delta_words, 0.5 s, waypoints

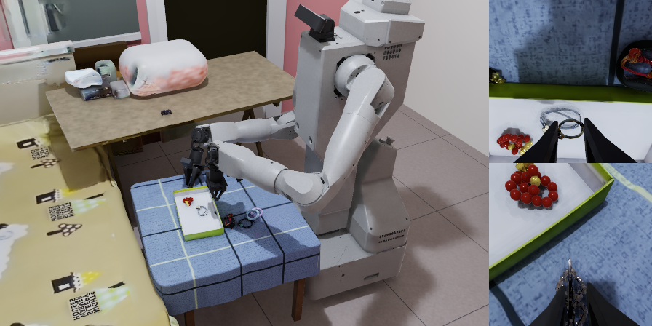R -238 1279 1714, -21 79 -57, -94 0 35, 18. L -116 1218 1543, -6 100 -1, 30 1 -95, 22. Camera 1299, 0 56 83, 100 0 0

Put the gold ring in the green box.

R down 1 away 1 tipaway 0 open 2 L left 40 down 35 near 95 tipaway 0 close 10
